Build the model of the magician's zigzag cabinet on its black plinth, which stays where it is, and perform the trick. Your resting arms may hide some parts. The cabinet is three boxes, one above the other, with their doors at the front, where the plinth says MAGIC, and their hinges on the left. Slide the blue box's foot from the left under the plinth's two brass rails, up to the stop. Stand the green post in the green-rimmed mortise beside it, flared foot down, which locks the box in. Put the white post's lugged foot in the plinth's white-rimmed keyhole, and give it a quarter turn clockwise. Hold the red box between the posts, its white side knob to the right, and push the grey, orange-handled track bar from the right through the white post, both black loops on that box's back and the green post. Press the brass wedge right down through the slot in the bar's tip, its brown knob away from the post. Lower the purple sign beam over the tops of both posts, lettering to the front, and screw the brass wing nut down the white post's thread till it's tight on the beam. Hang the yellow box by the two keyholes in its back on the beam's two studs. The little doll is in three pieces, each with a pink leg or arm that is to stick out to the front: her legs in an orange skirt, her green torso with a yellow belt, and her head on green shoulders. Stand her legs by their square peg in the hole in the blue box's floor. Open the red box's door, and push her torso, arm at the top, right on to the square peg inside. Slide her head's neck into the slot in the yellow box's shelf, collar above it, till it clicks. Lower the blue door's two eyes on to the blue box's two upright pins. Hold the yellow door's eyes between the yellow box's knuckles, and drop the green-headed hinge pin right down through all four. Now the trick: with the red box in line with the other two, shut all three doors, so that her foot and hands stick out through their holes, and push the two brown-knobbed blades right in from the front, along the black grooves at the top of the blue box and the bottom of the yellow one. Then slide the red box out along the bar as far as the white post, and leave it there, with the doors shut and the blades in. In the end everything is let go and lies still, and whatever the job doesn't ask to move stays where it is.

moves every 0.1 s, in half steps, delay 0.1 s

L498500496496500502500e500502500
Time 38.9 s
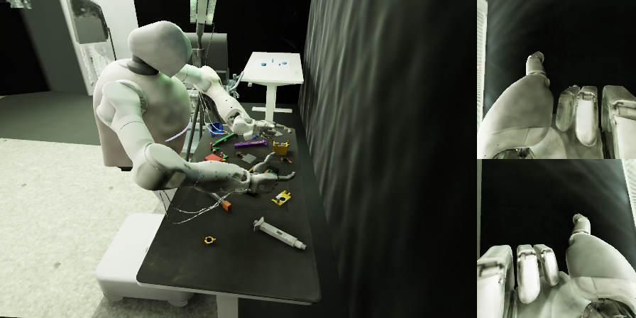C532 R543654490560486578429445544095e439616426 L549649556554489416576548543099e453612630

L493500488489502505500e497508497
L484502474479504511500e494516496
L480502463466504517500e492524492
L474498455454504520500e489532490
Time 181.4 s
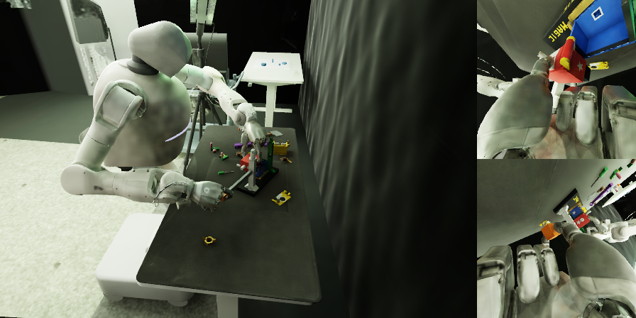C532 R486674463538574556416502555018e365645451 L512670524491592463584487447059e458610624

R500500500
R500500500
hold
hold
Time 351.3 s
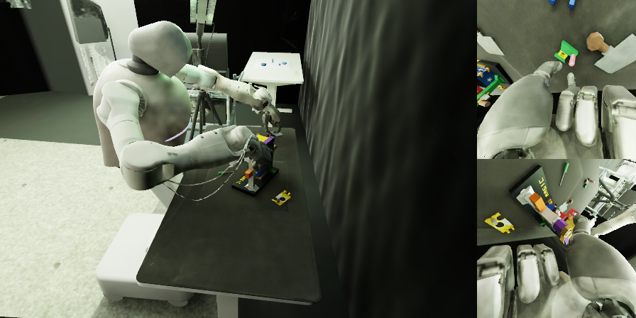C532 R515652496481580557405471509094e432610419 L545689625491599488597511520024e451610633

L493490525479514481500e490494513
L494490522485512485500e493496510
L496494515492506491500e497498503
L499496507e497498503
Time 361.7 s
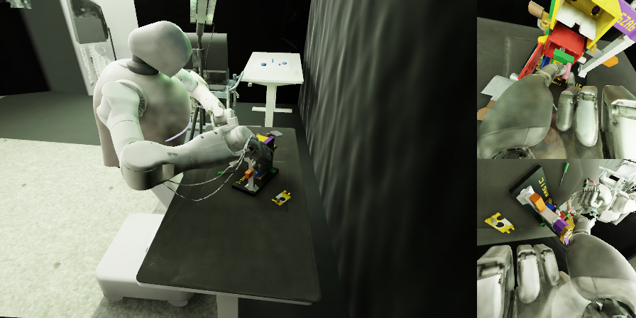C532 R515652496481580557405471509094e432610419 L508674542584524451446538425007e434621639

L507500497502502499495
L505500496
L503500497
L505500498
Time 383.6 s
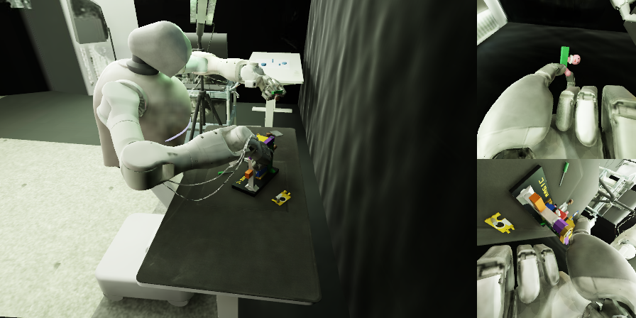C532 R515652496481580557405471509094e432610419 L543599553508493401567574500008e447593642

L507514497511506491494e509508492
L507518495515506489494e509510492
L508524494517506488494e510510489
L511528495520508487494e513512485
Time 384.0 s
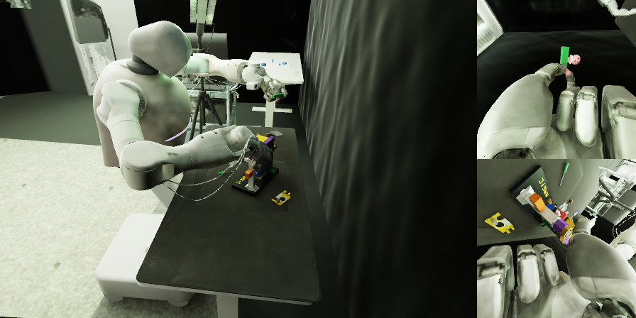C532 R515652496481580557405471509094e432610419 L544602552503502400573568504008e449595641

L512532497522508486494e513514485
L513538499525508487494e512516484
L516544502527508488494e514518483
L517550504529508487494e515518480
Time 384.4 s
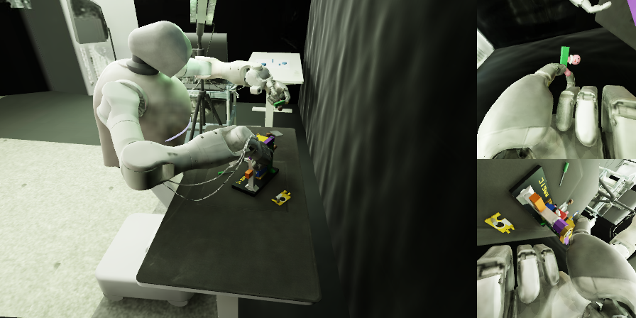C532 R515652496481580557405471509094e432610419 L546610551498520402581558511008e452598637

L518554507532508488494e515520478
L521560513535506489494e514522477
L521566519537506490494e514522477
L521570523538506492494e513524475
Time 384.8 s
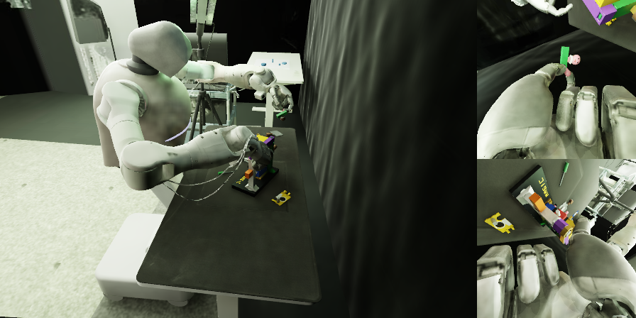C532 R515652496481580557405471509094e432610419 L551623554496545411586546520008e455602633

L521572528539504494494e512524473
L522576534540502496494e512524473
L519578540540502498494e511526471
L516580546542502501494e510526472
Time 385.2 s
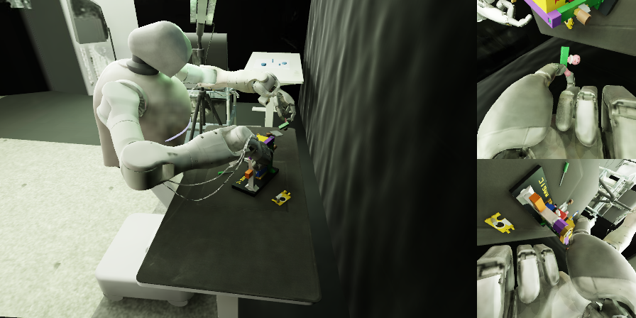C532 R515652496481580557405471509094e432610419 L555640561497571429589534530008e457607627

L513580551541500504494e509526470
L509578555542498506494e507526471
L503578557543498508494e505526472
L498574560541498508494e504524470
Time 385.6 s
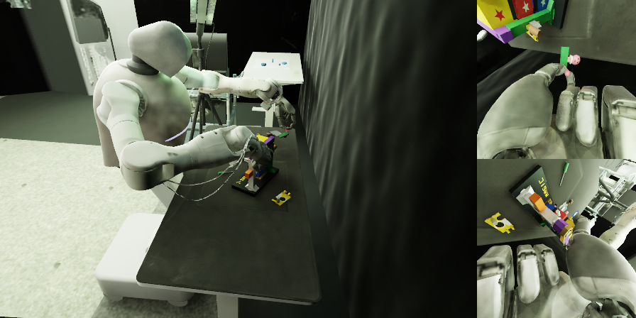C532 R515652496481580557405471509094e432610419 L558658573495590456588525541008e459613621

L491570560542498510494e502524471
L487566560541496513494e502524471
L483560560539496514494e501522471
L477556558537496514494e500522474
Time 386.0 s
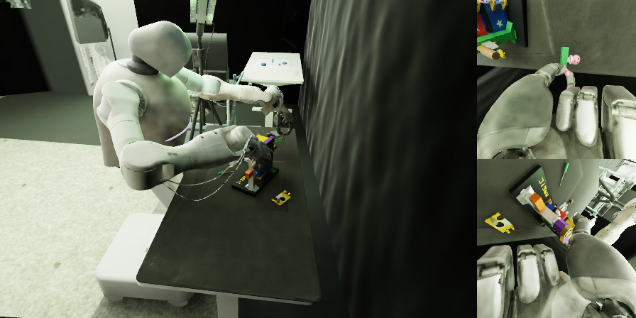C532 R515652496481580557405471509094e432610419 L556674588488598486585518550008e460618615

L474550555535496515494e498520475
L472544551534498513494e498520475
L472538547532498512494e497518477
L471534543528496514494e499514477
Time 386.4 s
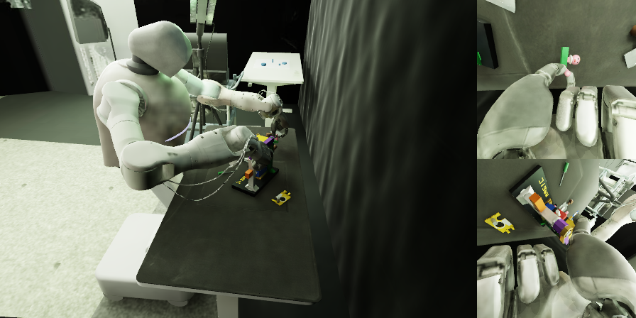C532 R515652496481580557405471509094e432610419 L550685601477597512582512556008e459623609

L472528536526496515494e499512478
L472524532525498513494e498512481
L475518528520500511494e496512486
L479514522517498508494e497510488
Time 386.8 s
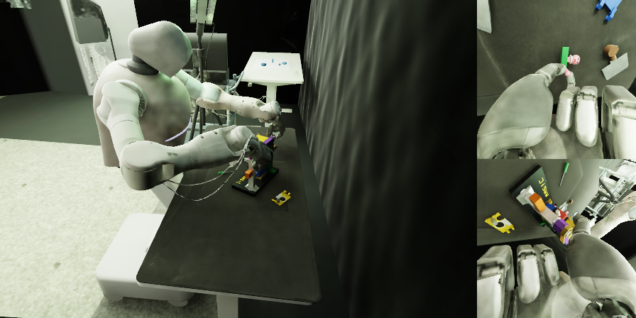C532 R515652496481580557405471509094e432610419 L544691609468590530580509560008e459625605

L485510515514498507494e498506490
L488508512510500507494e499504492
L493504505e498504496
L496502502e498502501
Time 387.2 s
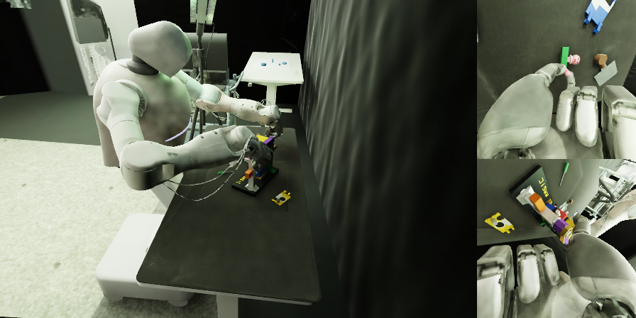C532 R515652496481580557405471509094e432610419 L541693613463585538579507561008e459627603

hold
hold
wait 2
L499510498502498499494
L499520498503496497494
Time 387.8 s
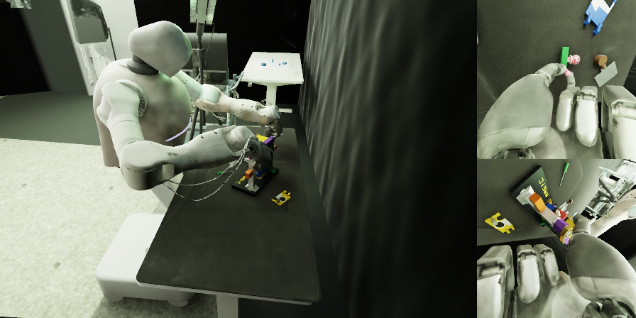C532 R515652496481580557405471509094e432610419 L541693613463585538579507561008e458627603

L501518497503496497494
L502508499
hold
L499502498498500501514
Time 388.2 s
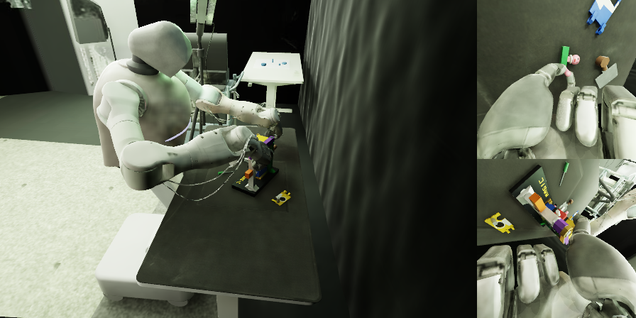C532 R515652496481580557405471509094e432610419 L541696613463584539577504563008e459627601

L499502498498500501509
L498504496
hold
hold
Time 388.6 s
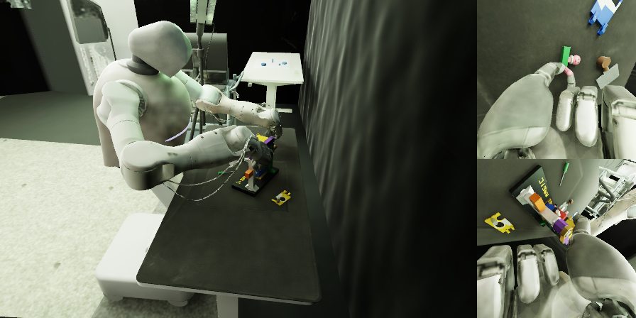C532 R515652496481580557405471509094e432610419 L541696613463585538577505563013e459627601

hold
L500494500500500500514
L498490501500500500514
L506462493500500500507
